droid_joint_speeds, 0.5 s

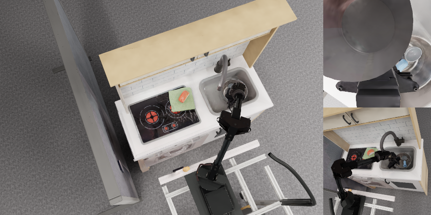R joints -40 36 5 4 51 -90, 285 -241 50, 0 -1 -100, 73 -68 1, 25. Camera -22 212 1341, 28 -11 -95, -35 -94 0

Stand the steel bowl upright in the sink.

[0.02, -0.48, 0.23, -0.02, 0.24, 0.04, 0.49]
